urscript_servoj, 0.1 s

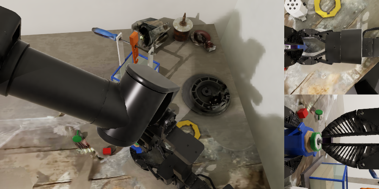R joints -1 -22 43 -97 -11 -2 14, 386 108 35, 53 83 -17, 84 -54 0, 53. L joints 61 154 56 -125 46 47 -41, 360 69 129, 1 -1 -100, -85 53 -1, 7. Camera 150 59 777, 50 8 -86, 15 -99 0
servoj([-0.0177, -0.3796, 0.7490, -1.6899, -0.1953, -0.0350, 0.2382]) # right
rq_move(126) # right
servoj([1.0584, 2.6895, 0.9769, -2.1760, 0.8046, 0.8254, -0.7215]) # left
rq_move(238) # left

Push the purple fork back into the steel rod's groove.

rq_move(226) # right
servoj([1.0954, 2.7100, 0.9456, -2.1481, 0.7773, 0.8036, -0.6986]) # left
rq_move(255) # left
